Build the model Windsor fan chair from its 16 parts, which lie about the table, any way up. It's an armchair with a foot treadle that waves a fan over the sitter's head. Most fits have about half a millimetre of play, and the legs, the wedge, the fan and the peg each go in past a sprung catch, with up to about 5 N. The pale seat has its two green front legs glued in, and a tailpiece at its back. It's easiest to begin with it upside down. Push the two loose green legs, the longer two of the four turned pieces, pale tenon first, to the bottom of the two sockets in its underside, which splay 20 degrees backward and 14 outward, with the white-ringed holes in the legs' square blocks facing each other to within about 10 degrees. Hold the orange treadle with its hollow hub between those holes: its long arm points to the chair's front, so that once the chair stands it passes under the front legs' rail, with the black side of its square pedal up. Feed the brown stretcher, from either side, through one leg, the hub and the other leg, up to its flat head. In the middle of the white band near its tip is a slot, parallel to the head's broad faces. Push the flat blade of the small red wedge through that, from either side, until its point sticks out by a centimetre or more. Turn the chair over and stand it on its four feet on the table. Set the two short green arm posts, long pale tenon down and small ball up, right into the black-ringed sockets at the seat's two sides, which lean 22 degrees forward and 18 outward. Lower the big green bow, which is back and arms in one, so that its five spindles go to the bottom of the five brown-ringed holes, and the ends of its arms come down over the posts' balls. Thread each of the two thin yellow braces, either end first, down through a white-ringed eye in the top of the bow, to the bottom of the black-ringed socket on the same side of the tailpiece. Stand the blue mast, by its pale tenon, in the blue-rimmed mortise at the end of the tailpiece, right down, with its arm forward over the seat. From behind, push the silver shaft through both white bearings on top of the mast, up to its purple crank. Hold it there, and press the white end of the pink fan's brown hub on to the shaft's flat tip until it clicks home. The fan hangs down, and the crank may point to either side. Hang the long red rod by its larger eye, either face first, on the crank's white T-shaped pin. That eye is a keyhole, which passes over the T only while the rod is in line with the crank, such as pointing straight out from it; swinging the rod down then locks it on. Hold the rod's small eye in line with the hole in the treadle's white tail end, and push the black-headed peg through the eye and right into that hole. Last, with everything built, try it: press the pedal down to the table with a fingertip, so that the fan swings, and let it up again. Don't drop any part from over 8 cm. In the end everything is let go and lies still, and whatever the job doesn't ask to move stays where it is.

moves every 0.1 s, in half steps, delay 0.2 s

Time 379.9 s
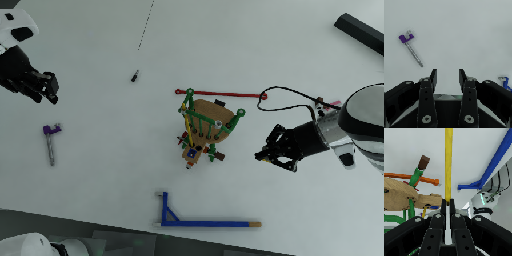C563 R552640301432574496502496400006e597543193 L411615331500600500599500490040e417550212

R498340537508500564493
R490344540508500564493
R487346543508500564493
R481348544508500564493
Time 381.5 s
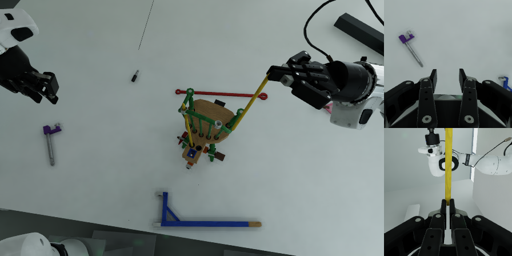C563 R539573317402478498504491401006e603543207 L411615331500600500599500490040e417550212

R496462503513504516493
R496464503512504514493
R498462500514504514493
R498458498514504514493
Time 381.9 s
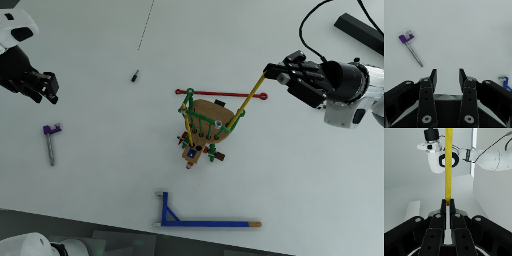C563 R538573318403475498505489401006e602543209 L411615331500600500599500490040e417550212

R498456498514504514493
R498454498514504512493
R498454498514504512493
R498462498512504510493
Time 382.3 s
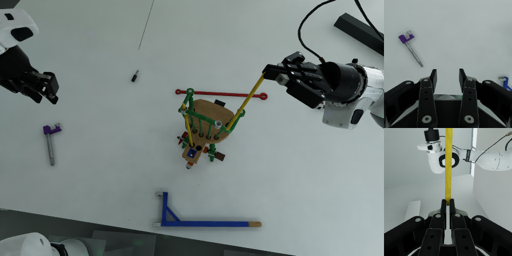C563 R538574318403475498505489401006e602543210 L411615331500600500599500490040e417550212

R500472498507502507493
R502482498
R504490497
R504496497
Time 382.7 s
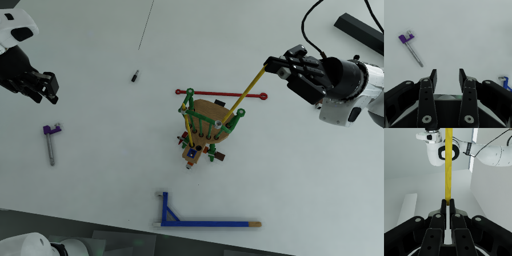C563 R537569318405469498504495400006e602543210 L411615331500600500599500490040e417550212

R503498495
R501500496
R501500496
R499500496
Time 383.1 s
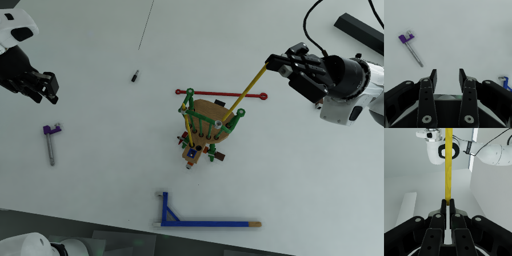C563 R537568318405469498504495400006e602543210 L411615331500600500599500490040e417550212

R499500496
R499502496
R501502496
R502504498
R502504498
R500506498
R497508496
R495512497
R493516497502502500493
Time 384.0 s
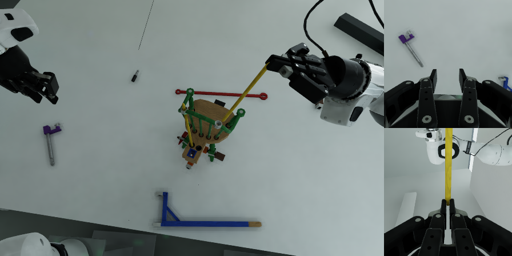C563 R537568318405469498504495400006e602543209 L411615331500600500599500490040e417550212

R494514499
R492516499
R492516501
R490516504
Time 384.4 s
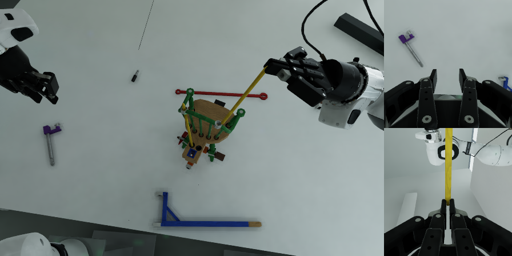C563 R537570317405469498504495400006e602543209 L411615331500600500599500490040e417550212

R492516503
R493512505
R493512507
R495510507
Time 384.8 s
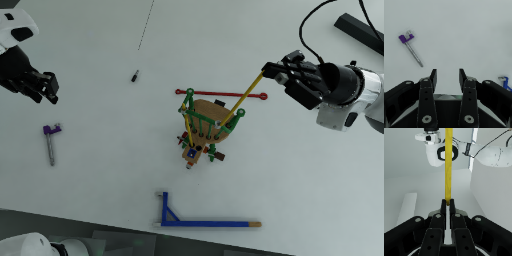C563 R536571317405469498504495400006e602543209 L411615331500600500599500490040e417550212

R495508509
R495508509
R495508509
R495508509
R495506509
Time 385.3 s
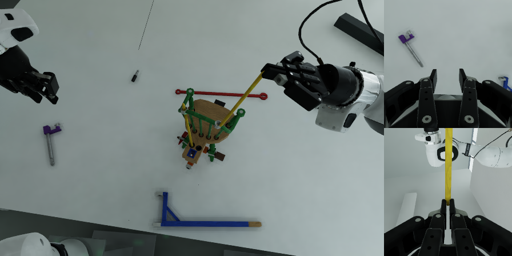C563 R536571316405469498504495400006e602543209 L411615331500600500599500490040e417550212

R495506507
R497504507
R497504505
R499502504
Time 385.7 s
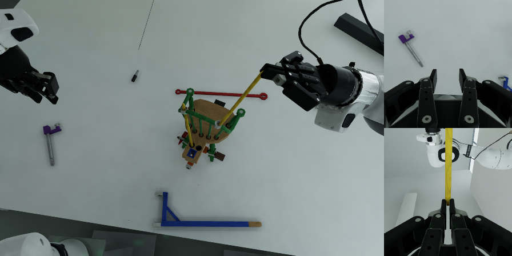C563 R536572317405469499503496400006e602543209 L411615331500600500599500490040e417550212

R499502504
R501500504
R501498504
R501496504
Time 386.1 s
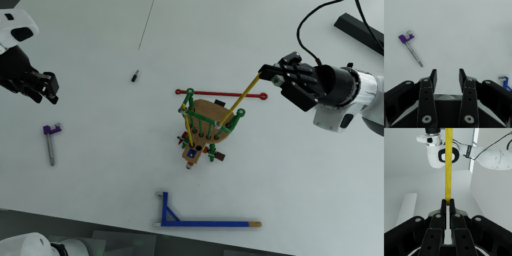C563 R535573317405469499503496400006e602543210 L411615331500600500599500490040e417550212

R503496504
R502496502
R502496502
R502496502
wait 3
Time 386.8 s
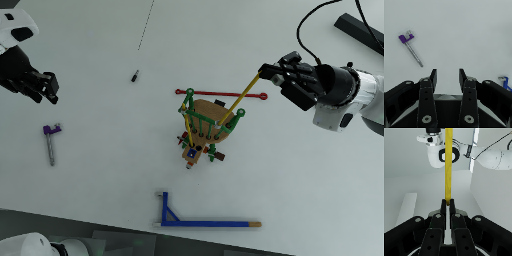C563 R535572317405469499503496400006e602543210 L411615331500600500599500490040e417550212

R500504500
R498506498
R496510499
R495514497
R495514497
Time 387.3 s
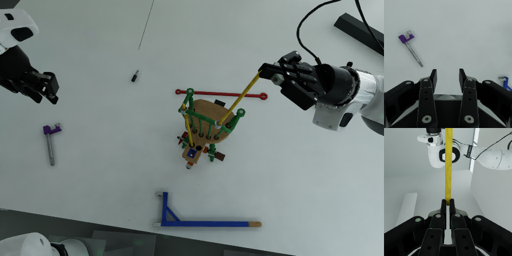C563 R535573318405469499503496400006e602543210 L411615331500600500599500490040e417550212

R495516497
R495518495
R495518495
R495520493
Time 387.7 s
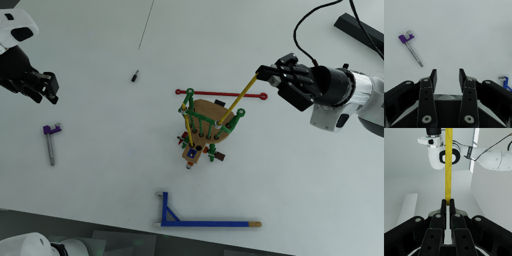C563 R535574318405469499503496400006e602543212 L411615331500600500599500490040e417550212

R494522491
R496520490
R496522488
R496524488
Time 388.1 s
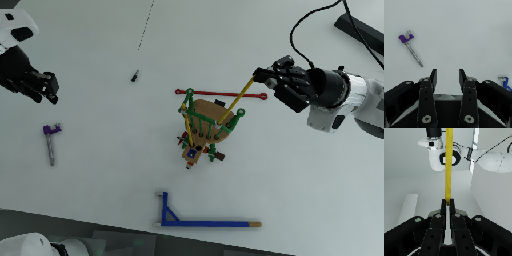C563 R534577319405469499503495400006e601544213 L411615331500600500599500490040e417550212

R496524486
R494524487
R494526487
R496524485
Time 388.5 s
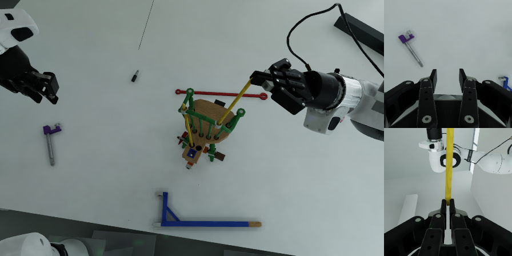C563 R533579319405469499503495400006e601544214 L411615331500600500599500490040e417550212

R496524485
R494524485
R496522485
R494524485
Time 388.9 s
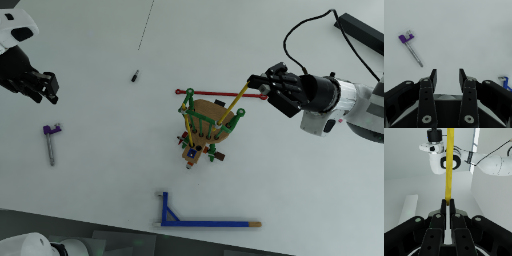C563 R532582319405469499503495400006e601544216 L411615331500600500599500490040e417550212

R494524485
R494524485
R494524485
R494524485
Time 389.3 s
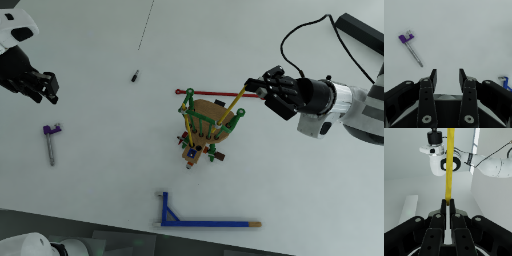C563 R532584319405469499503495400006e601544216 L411615331500600500599500490040e417550212

R494522485
R494524485
R494524485
R494522485
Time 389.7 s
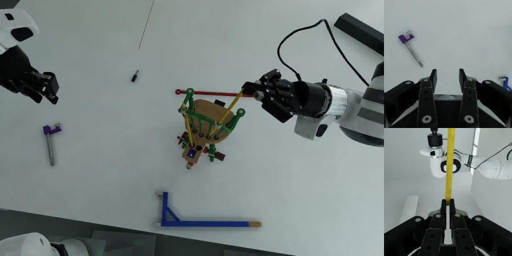C563 R531587319405469499502495400006e601544218 L411615331500600500599500490040e417550212

R493524483
R493524483
R493524483
R494524485
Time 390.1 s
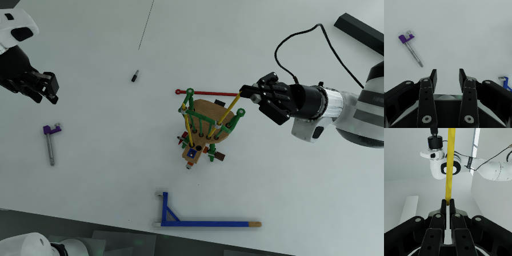C563 R530589319405469499502495400006e600545219 L411615331500600500599500490040e417550212

R494524485
R494522485
R494524485
R494524485
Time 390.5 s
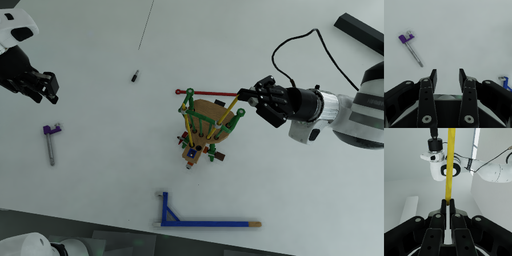C563 R529592318405469499503495400006e600545221 L411615331500600500599500490040e417550212

R494524485
R492524485
R492524485
R494524485
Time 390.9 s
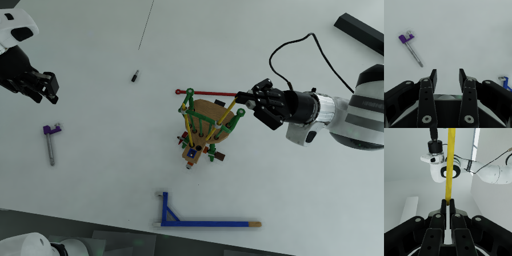C563 R529594318405469499503495400006e600545222 L411615331500600500599500490040e417550212

R494524485
R494524485
R494522485
R492524487
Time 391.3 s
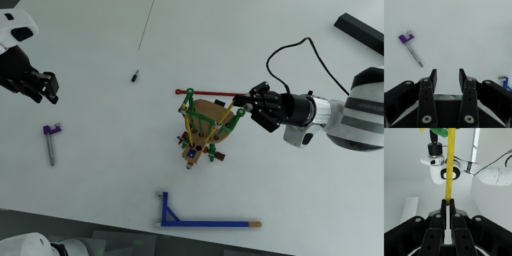C563 R528597318405469499503495400006e599546224 L411615331500600500599500490040e417550212

R492524487
R492524487
R494524487
R494526487
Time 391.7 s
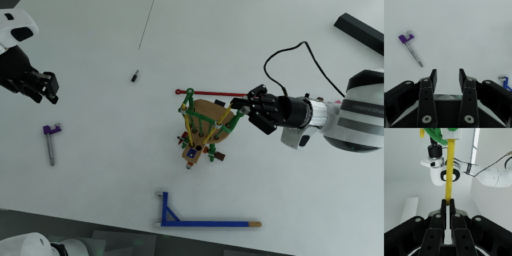C563 R527599318405469499503495400006e599546225 L411615331500600500599500490040e417550212

R494524487
R494524487
R492524487
R494524487
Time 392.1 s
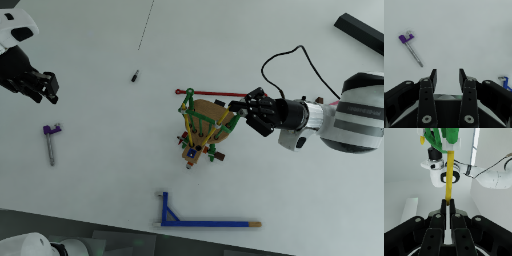C563 R526602317405469499503495400006e599547227 L411615331500600500599500490040e417550212

R494524487
R494526487
R494522489
R494520489
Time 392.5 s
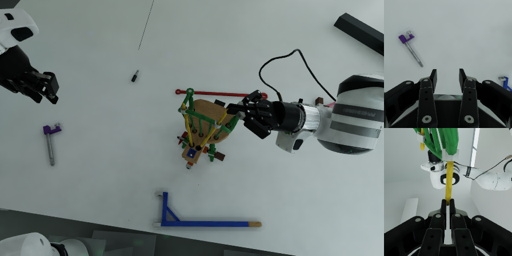C563 R525604317405469499503496400006e598547228 L411615331500600500599500490040e417550212

R496518488
R496512488
R498510490
R498508490
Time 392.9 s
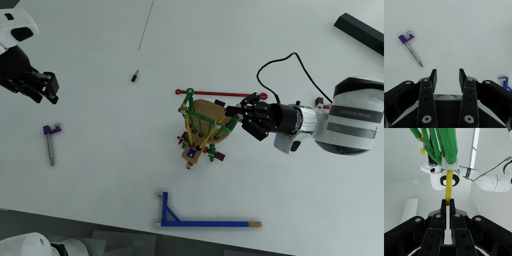C563 R525606317405469499503496400006e598548229 L411615331500600500599500490040e417550212

R498506490
R498506490
R498506490
R501504492
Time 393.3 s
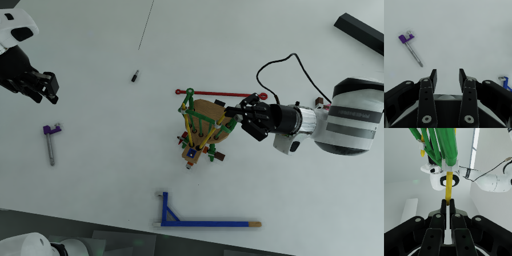C563 R525606317405469498503496400006e598548230 L411615331500600500599500490040e417550212

R503500493
R504498497
R504496497
R502496498
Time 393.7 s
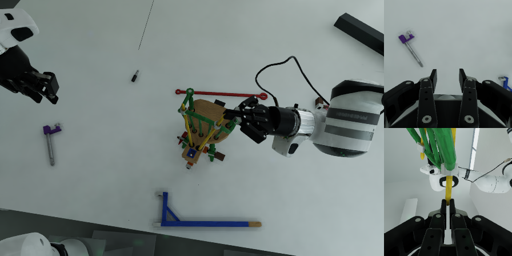C563 R524608316405469499503496400006e598548230 L411615331500600500599500490040e417550212

R501496496
R499496496
R499496496
R499496496
R501496496
R501496496
R502496498
R501496496
R502496498
R502496498
R502496498
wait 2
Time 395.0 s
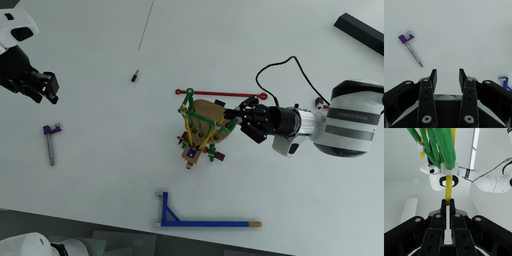C563 R524607316405469499503496400006e598548230 L411615331500600500599500490040e417550212

hold
hold
hold
hold
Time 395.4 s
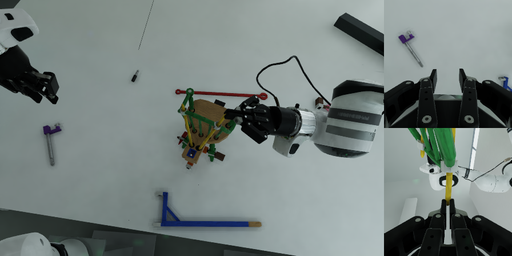C563 R525607316405469499503497400006e598548229 L411615331500600500599500490040e417550212

R498508500502500498493
R496512499504500497493
R494516499506502497493
R494518499506502497493
R492520499508502497493
R492518499506502497493
R492516501506502497493
R492514501
R492514503
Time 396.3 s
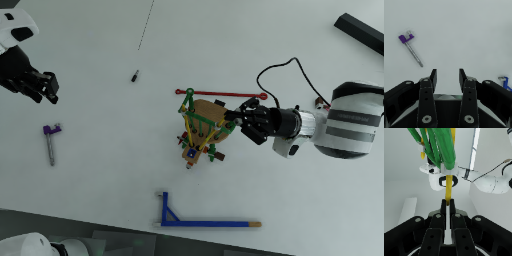C563 R525608315405469499502498400006e598548229 L411615331500600500599500490040e417550212

R492514503
R492512503
R492512503
R494508501
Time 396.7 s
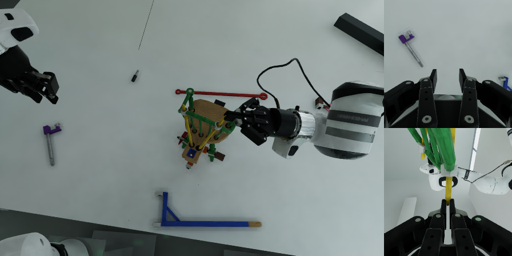C563 R525608315405469499501499400006e598548229 L411615331500600500599500490040e417550212

R494506501
R498506502
R498504502
R500504502
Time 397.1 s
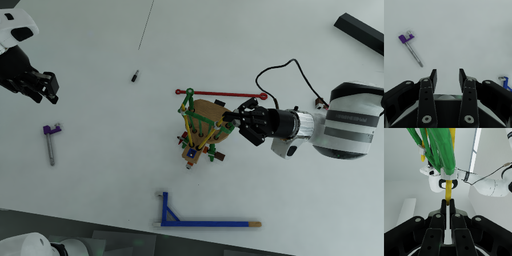C563 R524609315405470499501500400006e598548229 L411615331500600500599500490040e417550212

hold
hold
hold
hold
hold
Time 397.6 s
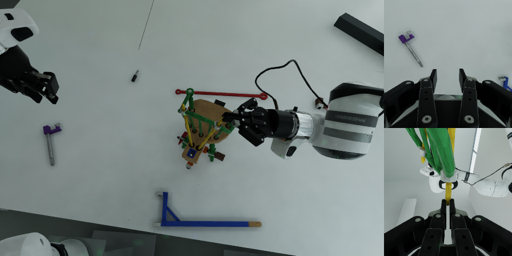C563 R524610315405470499501499400006e598548230 L411615331500600500599500490040e417550212

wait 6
R500502500
R498506500
R498508500
R496510499
